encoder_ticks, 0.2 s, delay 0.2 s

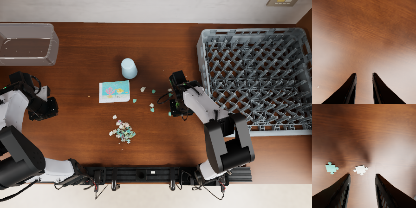R joints 19 100 58 -50 2 13, 268 -166 29, -2 -4 -100, 9 -100 4, 35. L joints 27 94 61 -57 -1 7, 245 378 71, 0 1 -100, 35 -94 -1, 23. Camera 32 -45 885, 30 -1 -95, 0 -100 1
2260,3184,2706,1480,2069,2196,35,2359,3116,2741,1400,2032,2124,23

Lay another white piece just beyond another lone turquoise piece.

2257,3174,2694,1496,2055,2181,35,2359,3116,2741,1400,2032,2124,23
